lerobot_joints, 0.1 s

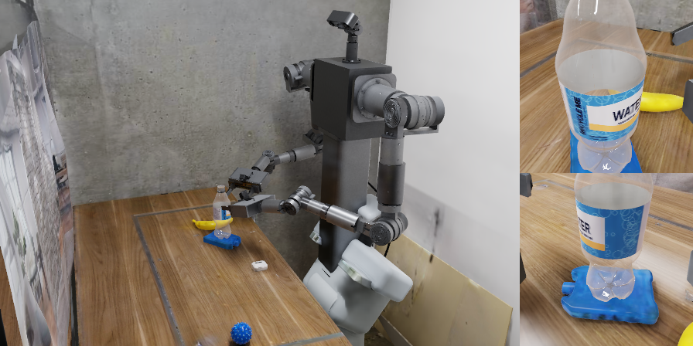R joints 80 -79 -95 -95 79 38 -76, 393 -170 162, 71 64 -30, 67 -74 0, 80. L joints -91 -85 147 -100 -22 22 19, 445 -50 180, 42 -87 -26, -90 -43 -1, 79. Camera 996 1732 989, -33 -88 -34, -94 35 0
{"right_j1.pos": 80.0, "right_j2.pos": -78.6, "right_j3.pos": -94.9, "right_j4.pos": -95.5, "right_j5.pos": 79.2, "right_j6.pos": 37.5, "right_j7.pos": -76.1, "right_grip.pos": 100, "left_j1.pos": -91.3, "left_j2.pos": -85.1, "left_j3.pos": 146.6, "left_j4.pos": -99.6, "left_j5.pos": -21.6, "left_j6.pos": 22.4, "left_j7.pos": 18.7, "left_grip.pos": 99}

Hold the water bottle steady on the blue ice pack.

{"right_j1.pos": 80.1, "right_j2.pos": -78.8, "right_j3.pos": -94.9, "right_j4.pos": -95.1, "right_j5.pos": 79.0, "right_j6.pos": 37.3, "right_j7.pos": -76.2, "right_grip.pos": 100, "left_j1.pos": -91.3, "left_j2.pos": -85.3, "left_j3.pos": 146.5, "left_j4.pos": -99.5, "left_j5.pos": -21.6, "left_j6.pos": 22.8, "left_j7.pos": 18.5, "left_grip.pos": 100}
